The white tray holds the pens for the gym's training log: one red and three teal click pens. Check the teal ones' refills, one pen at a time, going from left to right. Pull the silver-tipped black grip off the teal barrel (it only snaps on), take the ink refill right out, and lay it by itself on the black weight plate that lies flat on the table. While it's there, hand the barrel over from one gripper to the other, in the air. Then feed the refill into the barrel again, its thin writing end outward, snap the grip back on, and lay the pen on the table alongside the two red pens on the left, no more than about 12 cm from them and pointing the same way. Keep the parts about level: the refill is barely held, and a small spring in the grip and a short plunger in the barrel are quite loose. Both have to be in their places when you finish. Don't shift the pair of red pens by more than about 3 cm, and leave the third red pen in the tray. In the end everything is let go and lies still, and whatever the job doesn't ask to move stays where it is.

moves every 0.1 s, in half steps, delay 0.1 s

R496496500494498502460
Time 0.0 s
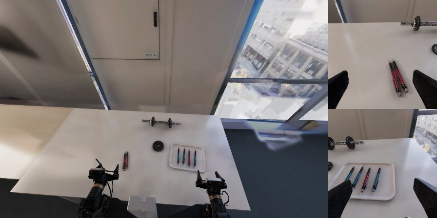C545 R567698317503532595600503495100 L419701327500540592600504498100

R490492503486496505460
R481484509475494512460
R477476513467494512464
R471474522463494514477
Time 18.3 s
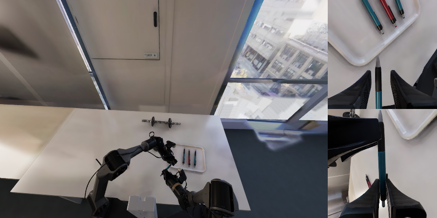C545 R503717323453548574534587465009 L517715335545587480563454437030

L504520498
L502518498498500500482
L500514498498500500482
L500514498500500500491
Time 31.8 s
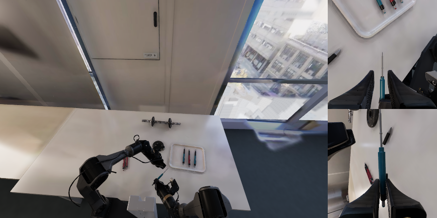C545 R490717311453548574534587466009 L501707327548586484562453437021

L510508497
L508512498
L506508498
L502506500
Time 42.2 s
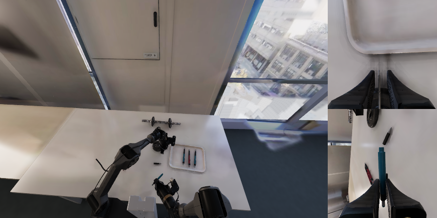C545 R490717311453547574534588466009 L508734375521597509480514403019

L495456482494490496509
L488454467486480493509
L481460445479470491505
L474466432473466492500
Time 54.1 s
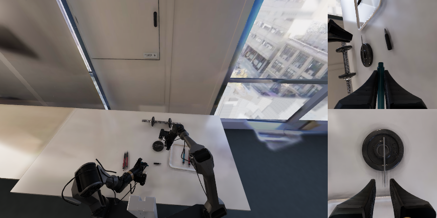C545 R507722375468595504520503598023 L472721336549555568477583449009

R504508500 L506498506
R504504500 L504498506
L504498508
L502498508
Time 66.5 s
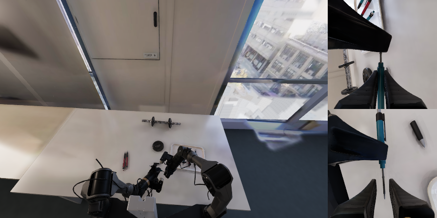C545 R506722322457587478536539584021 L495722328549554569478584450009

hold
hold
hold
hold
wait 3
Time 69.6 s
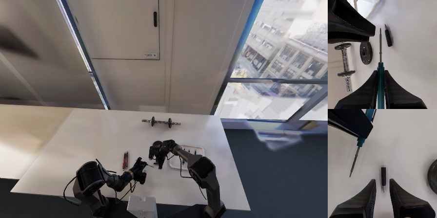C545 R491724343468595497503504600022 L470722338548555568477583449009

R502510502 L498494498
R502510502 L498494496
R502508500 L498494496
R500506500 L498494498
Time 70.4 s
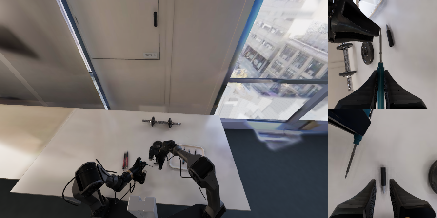C545 R491725343468595498503503600022 L470721338549554569478584449009

R496518502
R492538502
R492550502
R492552501
R494538500
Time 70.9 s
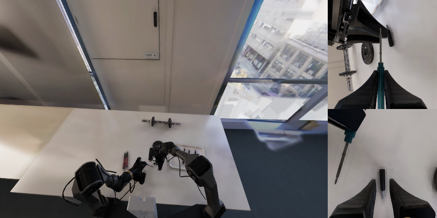C545 R490732343469595498504503600022 L470721338549554569478584449009

R496526502
R496514500
R498508500
R498504500500500502491
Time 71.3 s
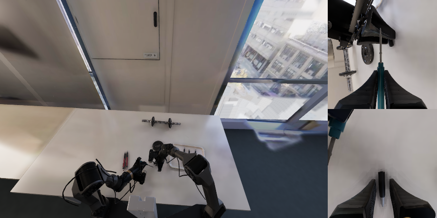C545 R490736344468595498503503600022 L470721338549554569478584449009

R500504498500500502491
R500504498500500502495
R502504496
R504504496
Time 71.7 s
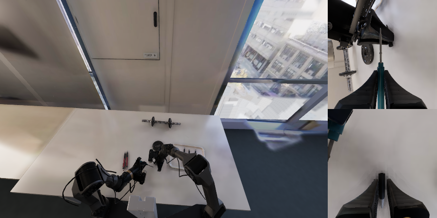C545 R489736344467594499504502600013 L470721338549554569478584449009

R504504496
R504504496498500498487
R504504496498500498487
R504502496498500498492
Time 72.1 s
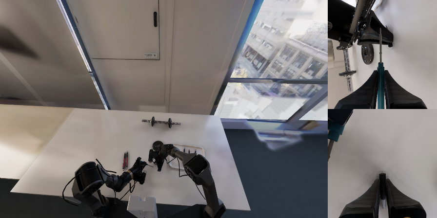C545 R489736344467594500504502600009 L470721338549554569478584449009

R502502498498500498492
R502502498498500498492
R502494498
R502486498
R502470498
R500454498
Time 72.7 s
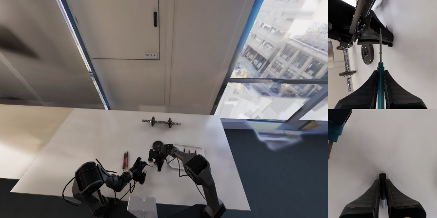C545 R489736344467595498505503600009 L470721338549554569478584449009

R513448485492506502492
R523442481486516507492
R536446468481526509492
R545454455475530510492
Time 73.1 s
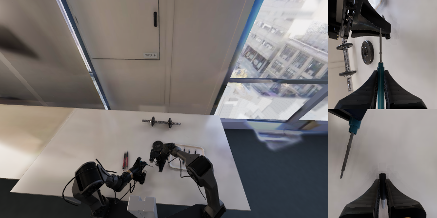C545 R493731339468595493508510599009 L470721338549554569478584449009

R543458449473532510492
R535460452475528512492
R520466467483522511492
R504466472483520511492 L508500496
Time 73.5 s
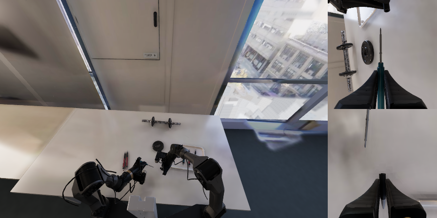C545 R502727329464591482525528593009 L470721338549554569478584449009

R494466476483518513492 L514500493
R491464477483518513492 L518500493
R491468487489514511492 L512500499
R492474499496508506492 L516500499
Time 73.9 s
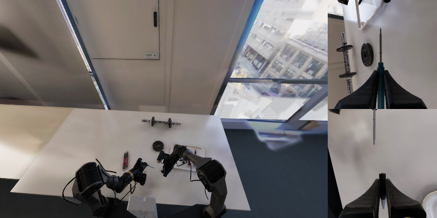C545 R502724324458588476532539586009 L472721336549554568478584450009

R492478506502504506492 L518500497
R493480508504502506492 L520502497
R495482508504502506492 L514504497
R495482510504502506492 L514506497
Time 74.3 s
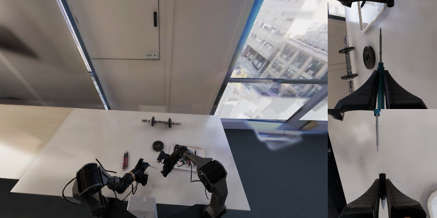C545 R502723324457587476533540585009 L475720335550553569479584451009

R495486508 L514508497
R496490506 L514508497
R496494504 L510510497
R498496502 L506510500
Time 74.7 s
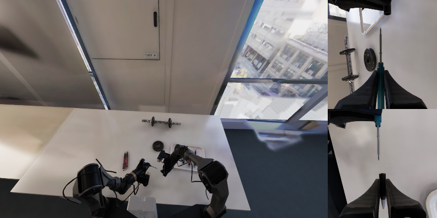C545 R502722324456587477533540586009 L477720335550552569479585451009

R498496504 L502510500
R498498504 L502510500
L502510500
L502508500
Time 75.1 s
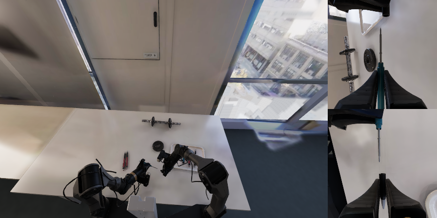C545 R501722325456587477533540586009 L477720335550553569479584451009

L500506500
L500504500
hold
hold
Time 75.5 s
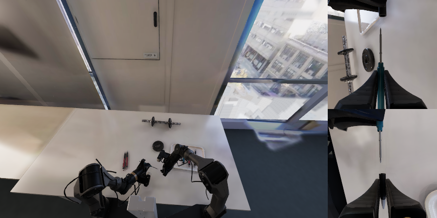C545 R501722325456587477533539586009 L477721335549554569478584450009

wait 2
L506502500
L512506497
L516504495
L516500495
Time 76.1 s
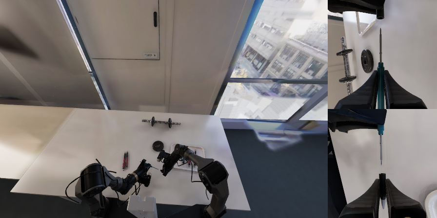C545 R501722325456587477533539586009 L478722334549555568478583449009

L514498497
L514498497
L514498497
L516498497
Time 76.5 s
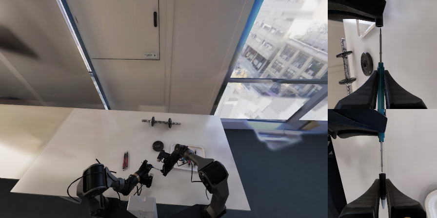C545 R501722325456587477533539586009 L481722333549554568478584450009

L516498495
L516500495
L510500497
hold
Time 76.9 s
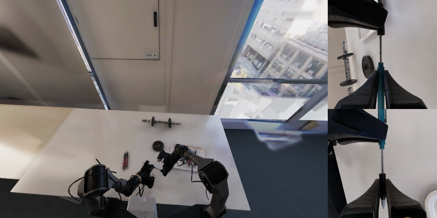C545 R501722325456587477533539586009 L484722333549554569478584450009

hold
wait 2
L502500498
L504500496
L506500496
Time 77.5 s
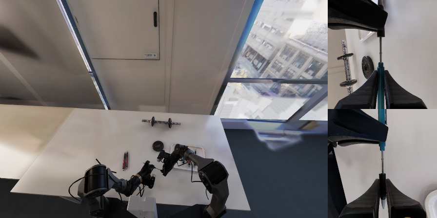C545 R501722325456587477533539586009 L484722332549554569478584450009

L508500496
L518500493
L525500490
L531500488
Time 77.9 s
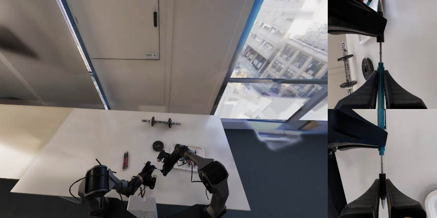C545 R501722325456587477533539586009 L487722331549554569478584450009

L531500488
L527500490
L522502493
R496498500 L522500493
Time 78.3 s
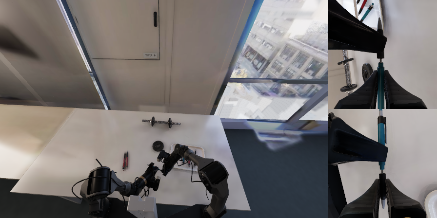C545 R501722325455587477533539586009 L491722330548554569478584450009

R492496502500500504492 L523498489500504498492
R488496503502502504492 L523498489498506498492
R484494505502502506492 L527498486498508496492
R484494505502502506492 L527498486498510496492
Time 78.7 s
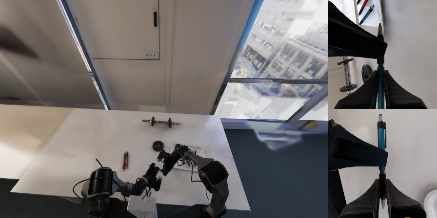C545 R502722325456587477533539586009 L492722329548554569479584449009

R486492505502502506492 L525496486500508496492
R484492505502502506492 L523496487500508498492
R484492505502504506492 L523494487500510498492
R484490503502504506492 L523494487500510498492
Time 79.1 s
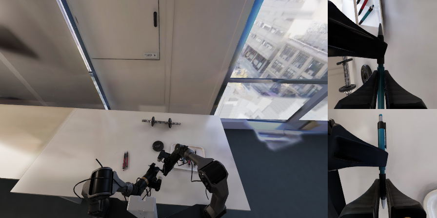C545 R502722325456587477532539586009 L493723329548554569480583449009

R484490503502504506492 L523494487500510498492
R486492505502502504492 L521494487500508498492
R488492505 L519494489500508498492
R488490505 L517496491500508498492
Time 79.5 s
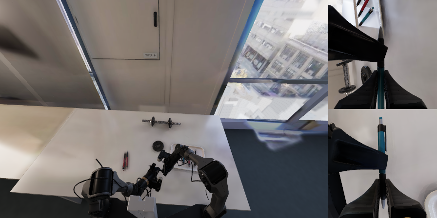C545 R501722325455586477533540585009 L494723329549554569479583449009

R490492505 L512496493
R490492505 L512496493
R494494502 L506496496502502500492
R496494500502500500492 L500498498
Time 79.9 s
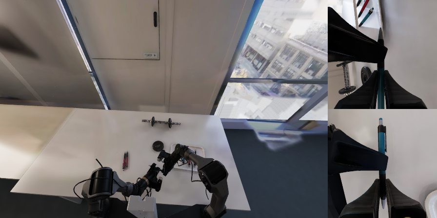C545 R501722325455586477533540585009 L494723329549554568479583449009

R498496500 L498498500
R500496500502498498492 L494498502502500502492
R502498498 L488498505502498502492
R504498498500498496492 L486498507
R504498498 L486498507
R502498498 L486498507
R502498500 L486498507
